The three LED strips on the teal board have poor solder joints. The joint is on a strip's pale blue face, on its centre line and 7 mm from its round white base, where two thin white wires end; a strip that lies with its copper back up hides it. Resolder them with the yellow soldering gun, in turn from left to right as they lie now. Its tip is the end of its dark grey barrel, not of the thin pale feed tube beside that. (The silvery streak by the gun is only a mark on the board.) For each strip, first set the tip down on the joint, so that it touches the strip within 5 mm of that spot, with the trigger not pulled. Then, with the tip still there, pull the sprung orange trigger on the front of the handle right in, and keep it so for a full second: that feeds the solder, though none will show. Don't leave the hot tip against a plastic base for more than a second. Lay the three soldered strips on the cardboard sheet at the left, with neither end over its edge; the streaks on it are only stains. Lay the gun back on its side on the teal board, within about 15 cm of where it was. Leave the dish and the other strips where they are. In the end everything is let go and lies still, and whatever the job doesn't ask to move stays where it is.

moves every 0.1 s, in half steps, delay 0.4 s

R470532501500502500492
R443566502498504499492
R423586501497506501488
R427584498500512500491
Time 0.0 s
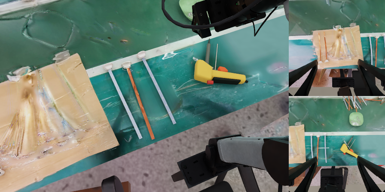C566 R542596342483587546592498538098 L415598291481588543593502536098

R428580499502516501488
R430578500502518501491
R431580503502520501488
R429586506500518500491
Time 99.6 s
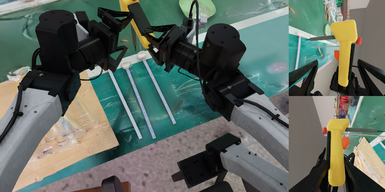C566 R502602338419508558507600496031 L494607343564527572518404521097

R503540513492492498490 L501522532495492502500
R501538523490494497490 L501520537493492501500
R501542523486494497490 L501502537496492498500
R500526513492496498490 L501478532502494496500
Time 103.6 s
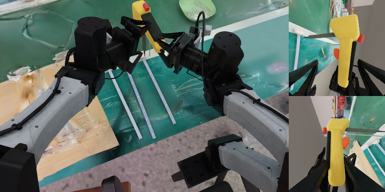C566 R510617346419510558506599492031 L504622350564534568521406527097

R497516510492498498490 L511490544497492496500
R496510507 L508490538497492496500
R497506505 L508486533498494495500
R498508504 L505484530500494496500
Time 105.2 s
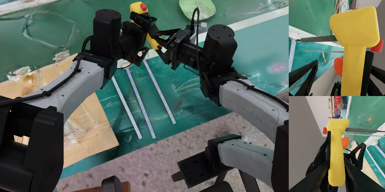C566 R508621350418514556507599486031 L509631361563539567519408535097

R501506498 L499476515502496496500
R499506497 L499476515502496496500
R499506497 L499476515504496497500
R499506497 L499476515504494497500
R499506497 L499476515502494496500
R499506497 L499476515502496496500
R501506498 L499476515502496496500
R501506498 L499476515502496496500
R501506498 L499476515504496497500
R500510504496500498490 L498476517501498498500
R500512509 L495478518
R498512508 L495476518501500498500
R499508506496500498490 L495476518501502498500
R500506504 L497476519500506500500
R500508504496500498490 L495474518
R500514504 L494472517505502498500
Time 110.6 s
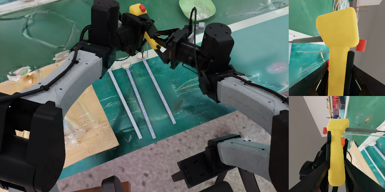C566 R508623352418516555508598483031 L509628365565540565521409536041

R501510498 L498494499
R501510498 L497494501
R503510499 L497494501
R503510499 L497494501
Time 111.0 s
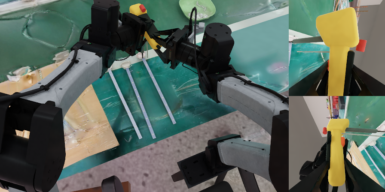C566 R508623352418516555508598482031 L509628365565541565521409536041

R501510498 L498494499
R501510498 L497494501
R501510498 L498494499
R503510499 L498494499
R503510499 L497494501
R501510498 L497494501
R501510498 L497494501
R501510498 L497494501
R503510499 L498494499
R503510499 L497494501
R501510498 L497494501
R501510498 L497494501
R501510498 L498492499501498498540
R501510498 L498490499501498498540
R501508498 L498488499502498501540
R501508498 L498488499502500501519
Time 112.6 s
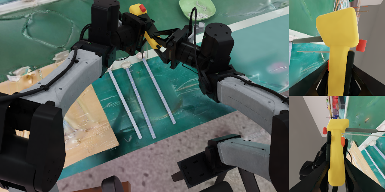C566 R508623352418516555507598482031 L508628365565541564521409536041

R504482493506500501490 L488464480512500504509
R506458485513500505490 L476438459520500506500
R507432477521500507490 L467412438526498507500
R509410469529500508490 L466402426531500509500
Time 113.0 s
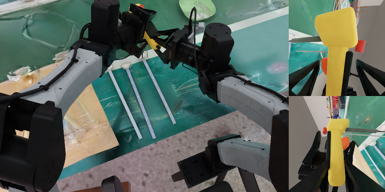C566 R508623352418516555508598483031 L509627365565541565520409537097

R511400465533502510490 L468414423530500511500
R510404463533502510490 L469432421528500512500
R508406471523500507490 L477446443517498511500
R506406483513500505490 L485448468511498510500
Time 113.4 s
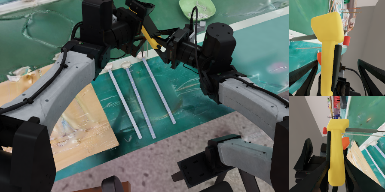C566 R508618350418512556507599489031 L505613358564534569519406528097

R530432491523496487490 L473476466503500513500
R556440493541492474490 L458484456503500513500
R572456488556486461490 L454514458496504529491
R566466478561476453490 L463550467486508545491
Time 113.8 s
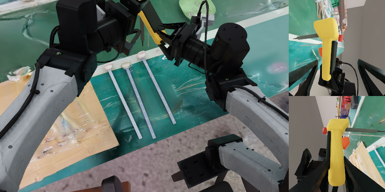C566 R509609346418508556506600495031 L502600349563528572522404519097

R560472470563468447490 L474584484480514555488
R558474471569464445490 L474590502482514561492
R561482478574462444490 L470600509482514565488
R563496483577460443490 L467604512481514567491
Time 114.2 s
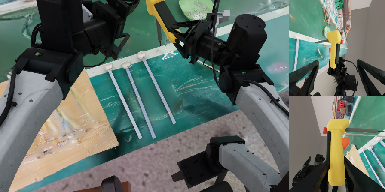C566 R523612348421518558523597500031 L494602343559543569532410529089

R570510487579460442490 L468604510481514567488
R573516493585458440490 L468602510480516569492
R581528497586458439490 L471606508476516569488
R588538500586458439490 L469606507476516569491
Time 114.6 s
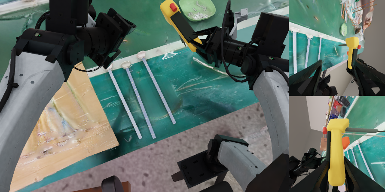C566 R536619345422533553546588513031 L490616342547569555557429541073

R595550504584462438490 L468606506474516568488
R597558508580464436490 L465606502473516569492
R595560508575466437490 L467604503476514564490
R590558508569468441490 L470602502477514558494
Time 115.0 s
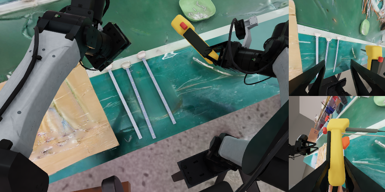C566 R550629342424544548563569536031 L485632342524588540578458546058

R581558508562472446490 L476596499486512540500
R576560510555476450490 L485592499493510526500
R544560507540484471490 L490566493496508516500
R517564502524490492490 L491556478491506513500
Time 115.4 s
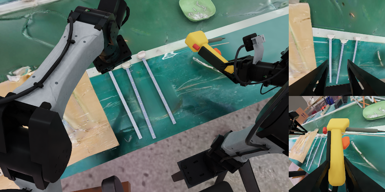C566 R567645341433554551572532562031 L481648342498597524588490546044

R491562495512496508490 L496546478490508511500
R484554496508500515490 L498540478490508511500
R480534499507502517490 L498538478490508511500
R479520501506504519490 L498538478491506509500
